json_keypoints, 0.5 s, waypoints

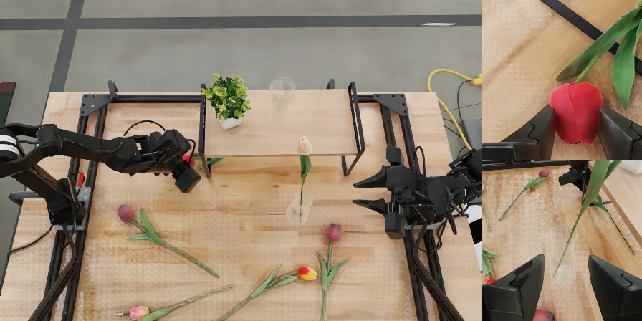R -17 -246 220, 15 86 -50, 99 -17 0, 33. L 150 169 16, 36 -39 -85, -74 -67 -1, 29. Camera -300 10 1014, 42 0 -91, 0 -100 0
{"right": {"points": [-34.5, -349.0, 279.8, -42.9, -241.8, 220.3, 9.5, -250.8, 220.4]}, "left": {"points": [106.5, 215.7, 117.6, 131.9, 152.3, 15.9, 168.0, 184.9, 16.3]}}

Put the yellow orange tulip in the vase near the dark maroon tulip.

{"right": {"points": [-66.2, -300.3, 328.3, -87.3, -192.3, 265.7, -21.7, -227.1, 235.2]}, "left": {"points": [94.6, 228.9, 142.7, 112.9, 159.1, 41.2, 162.1, 203.2, 41.3]}}
